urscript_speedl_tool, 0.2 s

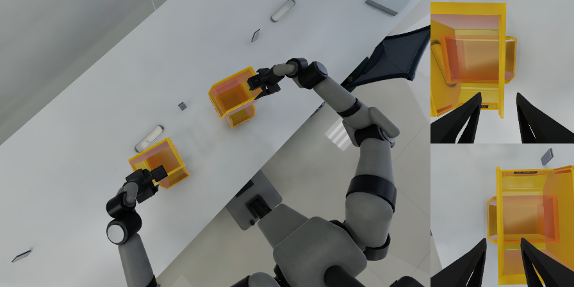R 167 663 291, -45 87 -22, -45 0 89, 43. L -241 652 -71, 17 98 11, 51 1 -86, 44. Camera 965, 0 99 11, 100 0 0

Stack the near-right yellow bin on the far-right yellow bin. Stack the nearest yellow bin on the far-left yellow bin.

speedl(in_tool([0.000, 0.001, -0.045, 0.02, 0.02, 0.00]), a=5) # right
rq_move(128) # right
speedl(in_tool([0.006, -0.001, -0.046, -0.02, 0.01, -0.01]), a=5) # left
rq_move(127) # left
